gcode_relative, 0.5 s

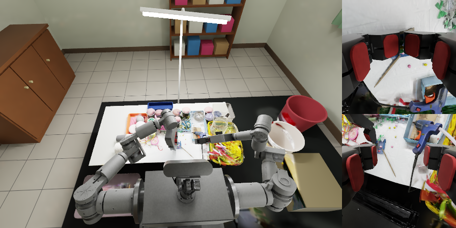R 414 -195 163, 38 43 -82, 24 -90 -36, 106. L 462 9 27, 6 -13 -99, 96 -25 9, 2. Camera -127 54 1184, 62 -2 -79, -4 -100 -1

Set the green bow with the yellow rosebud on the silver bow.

T1 G91 G1 X0.0 Y0.0 Z0.0 A0.0 B0.0 C0.0 S105.6
T2 G91 G1 X-1.7 Y-0.5 Z-2.2 A0.0 B0.0 C0.0 S0.0
